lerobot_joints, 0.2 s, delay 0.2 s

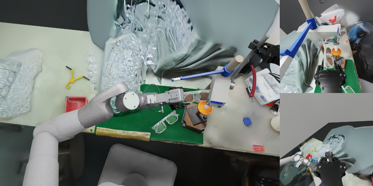R joints 72 47 -42 -62 62 52 55, 600 -211 443, 45 85 -28, 75 -53 -40, 16. L joints -37 30 49 -106 -30 39 -19, 458 -78 198, 43 -79 -43, -90 -40 -17, 45. Camera 195 28 1003, 27 8 -96, 30 -96 0
{"right_j1.pos": 72.5, "right_j2.pos": 46.7, "right_j3.pos": -42.0, "right_j4.pos": -61.5, "right_j5.pos": 61.6, "right_j6.pos": 52.2, "right_j7.pos": 55.1, "right_grip.pos": 23, "left_j1.pos": -37.0, "left_j2.pos": 30.2, "left_j3.pos": 49.5, "left_j4.pos": -105.9, "left_j5.pos": -30.2, "left_j6.pos": 38.7, "left_j7.pos": -19.0, "left_grip.pos": 64}

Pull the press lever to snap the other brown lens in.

{"right_j1.pos": 72.5, "right_j2.pos": 46.7, "right_j3.pos": -42.0, "right_j4.pos": -61.5, "right_j5.pos": 61.6, "right_j6.pos": 52.2, "right_j7.pos": 55.1, "right_grip.pos": 23, "left_j1.pos": -36.3, "left_j2.pos": 23.2, "left_j3.pos": 51.2, "left_j4.pos": -96.8, "left_j5.pos": -25.8, "left_j6.pos": 27.7, "left_j7.pos": -19.0, "left_grip.pos": 0}
